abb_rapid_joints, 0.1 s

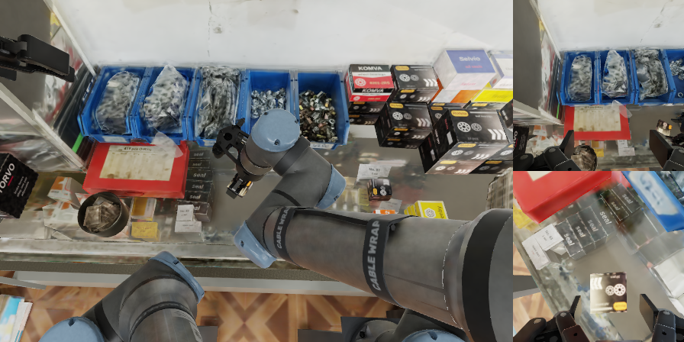R joints -37 -102 -132 -19 92 -5, 398 46 51, 15 25 -95, 85 -53 0, 71. L joints -45 -53 -111 -86 69 42, 376 321 432, 48 -3 -87, -4 -100 1, 88. Camera 58 -10 734, 48 2 -88, 3 -100 -1
T_ROB_R: MoveAbsJ [-36.9,-102.4,-131.9,-18.5,91.7,-5.3], vmax, fine, tool0;
T_ROB_R: g_MoveTo 70.8;
T_ROB_L: MoveAbsJ [-45.5,-52.8,-110.7,-86.0,69.0,42.3], vmax, fine, tool0;
T_ROB_L: g_MoveTo 87.6;

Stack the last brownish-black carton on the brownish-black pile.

T_ROB_R: MoveAbsJ [-36.7,-106.5,-131.8,-14.5,91.7,-5.1], vmax, fine, tool0;
T_ROB_R: g_MoveTo 70.3;
